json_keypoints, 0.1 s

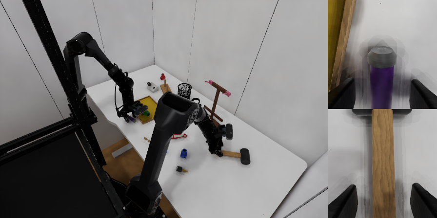R 408 -300 35, 34 -45 -83, -79 -61 1, 48. L 193 146 13, -2 4 -100, -98 -20 1, 46. Camera -83 -512 696, 46 59 -67, 79 -61 0
{"right": {"points": [367.8, -246.6, 134.5, 435.2, -279.7, 34.9, 381.1, -321.3, 35.5]}, "left": {"points": [195.4, 141.6, 132.9, 160.3, 139.4, 13.5, 225.3, 152.5, 12.5]}}

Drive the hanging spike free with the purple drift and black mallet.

{"right": {"points": [371.4, -251.1, 126.3, 438.8, -284.3, 26.8, 385.4, -325.5, 27.2]}, "left": {"points": [195.4, 141.6, 132.9, 160.2, 139.4, 13.5, 225.4, 152.6, 12.5]}}
